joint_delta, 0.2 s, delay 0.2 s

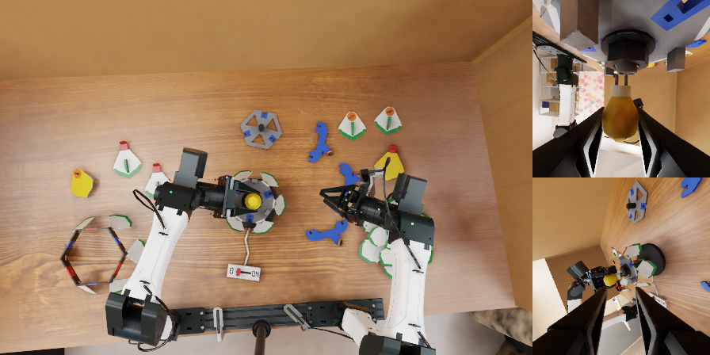R joints -16 89 72 -60 -60 28, 328 -194 229, 36 80 -48, -37 -34 -86, 36. L joints -18 107 84 -52 65 -108, 325 -8 203, -15 -90 -42, 99 -16 -1, 40. Camera 271 -28 1115, 12 -2 -99, -4 -100 1

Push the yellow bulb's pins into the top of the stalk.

R500500500500500500501 L512507522485490512460
